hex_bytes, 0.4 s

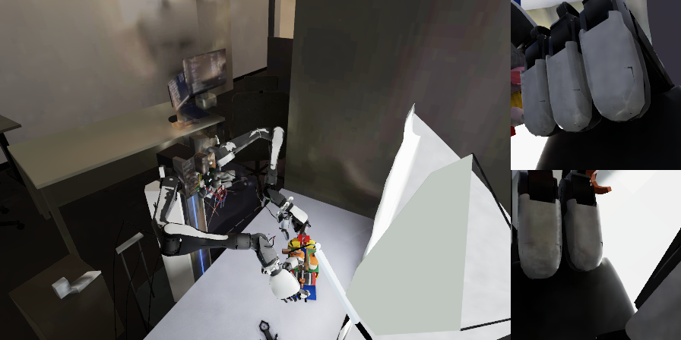R 174 920 727, 89 26 37, -16 -60 79, 89, tips 28 131 77, 32 16 84, 22 77 10, 38 76 -3, 52 74 -17. L 172 998 1003, -18 53 -83, 98 15 -11, 30, tips 32 -97 75, 33 -40 76, 21 -71 12, 35 -70 -1, 51 -70 -13. Camera 1092, 0 53 85, 100 0 0

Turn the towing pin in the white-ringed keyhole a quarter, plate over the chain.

8007FB80980080080001B8008008008008008008008008008008008008008008008008008008008008009FE800800800800800800800800800800800800800800800
